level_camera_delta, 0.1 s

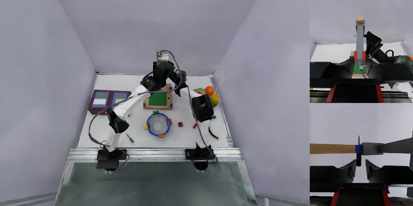R 87 669 731, -69 -21 69, 0 -96 -28, 34. L 43 608 590, 3 28 96, 100 0 -3, 36. Camera 973, 1 87 50, 100 -2 0

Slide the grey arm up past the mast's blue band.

R500504500499500500499 L501501501502500500521
